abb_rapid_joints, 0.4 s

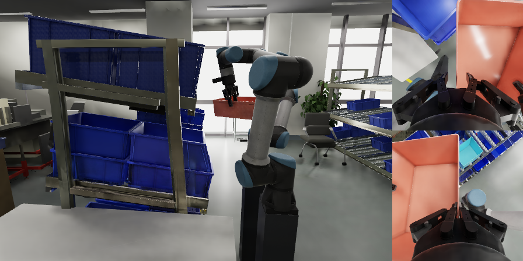R joints -117 -139 106 -58 -113 98, 16 -181 592, 35 -16 -92, -56 -83 -7, 4. L joints -251 -102 88 -72 -103 -36, 195 -25 593, -23 -1 -97, -55 -82 14, 50. Camera 304 1259 718, 8 -97 -22, -100 -8 0
T_ROB_R: MoveAbsJ [-117.2,-139.2,106.4,-58.5,-112.6,97.7], vmax, fine, tool0;
T_ROB_R: g_MoveTo 4.0;
T_ROB_L: MoveAbsJ [-250.9,-102.3,88.2,-71.7,-102.8,-35.8], vmax, fine, tool0;
T_ROB_L: g_MoveTo 49.9;

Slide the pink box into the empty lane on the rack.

T_ROB_R: g_MoveTo 0.0;
T_ROB_L: MoveAbsJ [-249.8,-100.4,81.7,-66.7,-102.7,-34.6], vmax, fine, tool0;
T_ROB_L: g_MoveTo 50.0;
